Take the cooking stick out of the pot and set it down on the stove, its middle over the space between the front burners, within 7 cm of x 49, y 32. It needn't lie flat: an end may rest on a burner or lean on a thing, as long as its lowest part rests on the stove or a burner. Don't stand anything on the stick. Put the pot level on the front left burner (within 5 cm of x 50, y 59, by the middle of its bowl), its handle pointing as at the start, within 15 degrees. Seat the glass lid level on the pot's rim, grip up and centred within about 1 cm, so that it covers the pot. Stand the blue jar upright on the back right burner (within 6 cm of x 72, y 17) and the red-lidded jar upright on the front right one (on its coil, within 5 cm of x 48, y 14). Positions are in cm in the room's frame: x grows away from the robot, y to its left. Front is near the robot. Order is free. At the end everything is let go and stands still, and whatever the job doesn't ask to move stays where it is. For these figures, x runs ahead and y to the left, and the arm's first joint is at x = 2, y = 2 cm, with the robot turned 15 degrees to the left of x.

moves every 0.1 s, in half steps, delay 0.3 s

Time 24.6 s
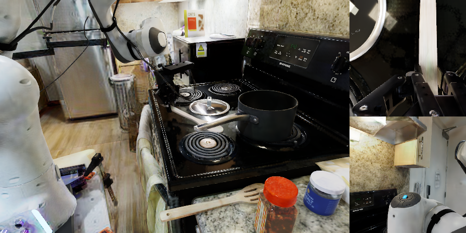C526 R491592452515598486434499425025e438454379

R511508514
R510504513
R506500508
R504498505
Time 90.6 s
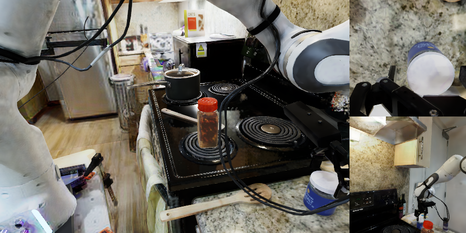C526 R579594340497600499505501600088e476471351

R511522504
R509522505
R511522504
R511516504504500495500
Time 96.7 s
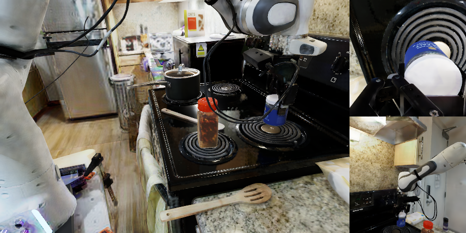C526 R574574401500600501503499600066e466466367

R523522523
R523520517
R522520516
R522522516
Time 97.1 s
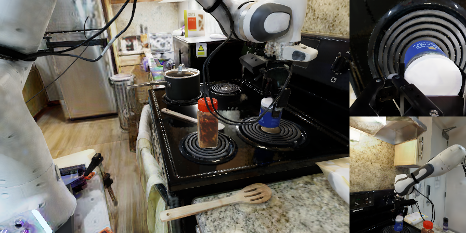C526 R574579406499600500503500600066e468469370

R522522516
R522522516
R522518516
R522512516
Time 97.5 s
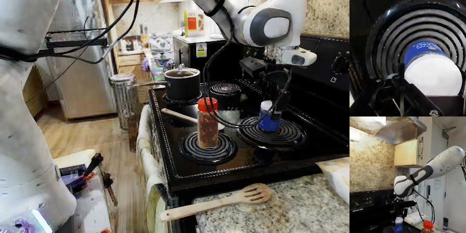C526 R574582406499600500503500600066e469470371

R522506516
R522502516
R522500516
R518502514
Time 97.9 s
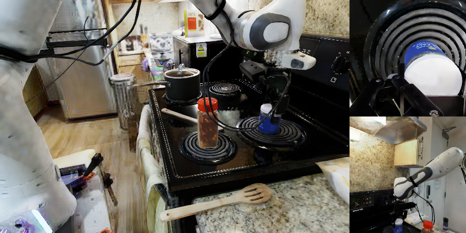C526 R574584406499600499503501600066e470471371

R513502510
R506502505
hold
R496500498
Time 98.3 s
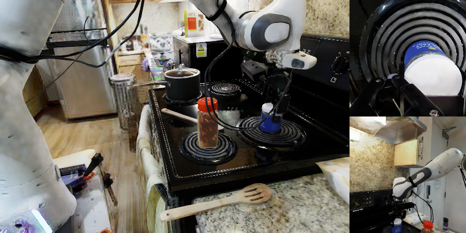C526 R576584408500600500505500600066e471473371

R493500498
R492500499
R493500501
R493500501
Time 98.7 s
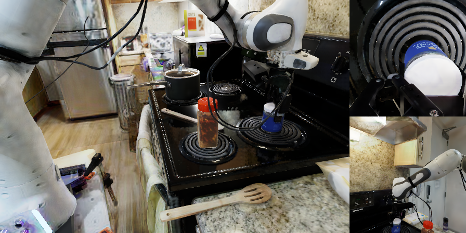C526 R577584408500600500505500600066e472474371

R494500499
R496500501
R496500501
R496500501
R496500501
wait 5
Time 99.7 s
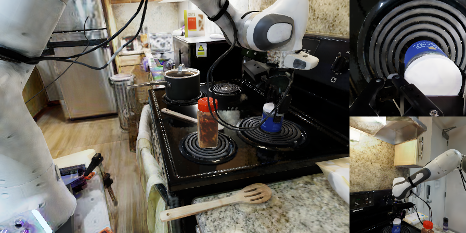C526 R577584408499600501506499600066e472474371

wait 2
R497500500498498501522
R497498500498498501522
R497498500500498500522
R502498499499498498515
R503480498499500498506
R504462495
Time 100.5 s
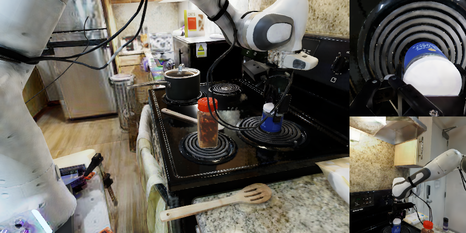C526 R576585409498600500505500600077e472474371

R504430495
R504404495
R505388494
R507384492
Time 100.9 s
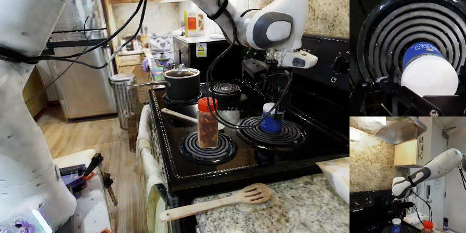C526 R576584409498600501505500600088e472473371

R507402489
R509424485
R511458484
R513484485493502498500
